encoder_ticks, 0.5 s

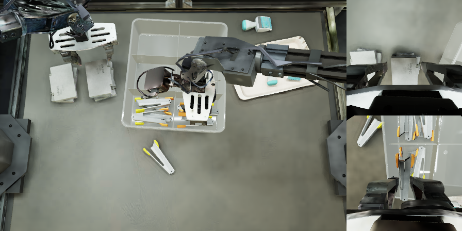R joints -18 21 -1 8 73 -15, 97 -50 94, -17 -1 -99, 98 -6 -17, 19. L joints 42 6 26 2 58 -58, 239 216 66, 2 0 -100, 20 -98 1, 64. Camera -120 -1 850, 26 2 -97, 1 -100 -1
1848,2291,2039,2136,2880,1875,19,2526,2111,2341,2072,2705,1392,64

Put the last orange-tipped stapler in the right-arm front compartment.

1848,2286,2045,2137,2874,1870,0,2526,2111,2342,2072,2706,1392,65
